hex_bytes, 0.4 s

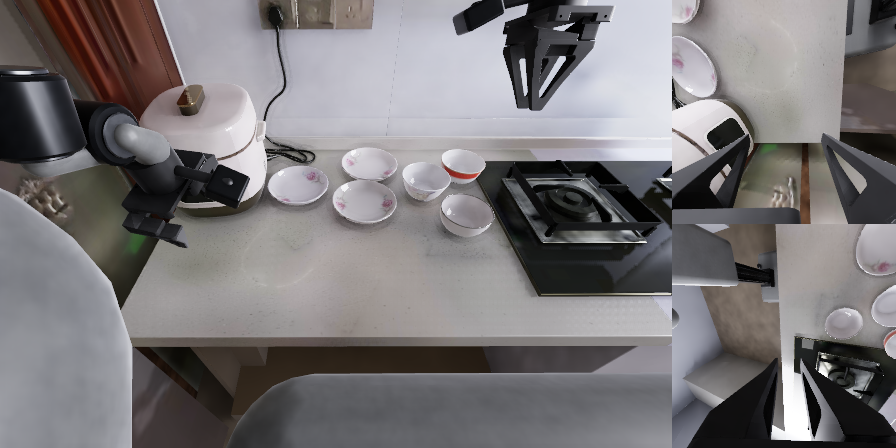R 249 165 383, -1 94 -34, 1 34 94, 26. L -217 322 332, 3 98 21, -19 21 -96, 89. Base. Camera 498, 0 71 70, 100 0 0

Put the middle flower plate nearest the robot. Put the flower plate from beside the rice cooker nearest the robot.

7F78028098067F77FDB5780080080080080080001F8617E77FF
